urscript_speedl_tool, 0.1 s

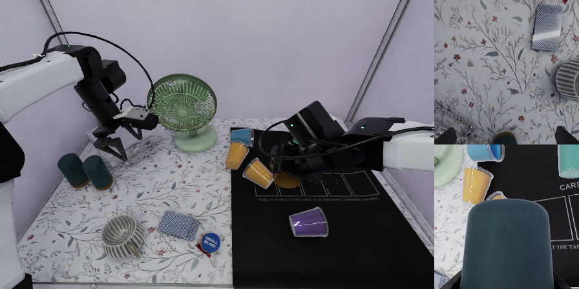R 170 431 387, -19 80 56, 95 29 -10, 67. L -247 403 448, 31 94 -10, -17 -5 -98, 89. Camera 598, -1 67 74, 100 2 0

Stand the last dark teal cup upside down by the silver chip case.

speedl(in_tool([-0.017, -0.125, 0.030, 0.77, -0.14, -0.60]), a=5) # right
rq_move(77) # right
speedl(in_tool([0.149, 0.012, 0.029, -0.02, 0.89, 0.28]), a=5) # left
rq_move(15) # left
